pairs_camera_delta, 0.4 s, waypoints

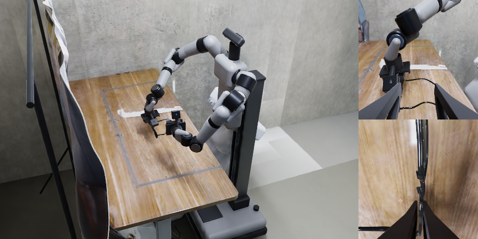R -161 42 2083, 12 79 60, -93 30 -21, 6. L -39 -1 1817, -25 -55 80, 97 -14 21, 39. Camera 1252, 0 -83 -56

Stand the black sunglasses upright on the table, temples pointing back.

R: position x=+1 y=+8 z=+5 rotation rx=+0.2 ry=-0.5 rz=+0.1 grip=+18 | L: position x=+0 y=+0 z=+0 grip=+1
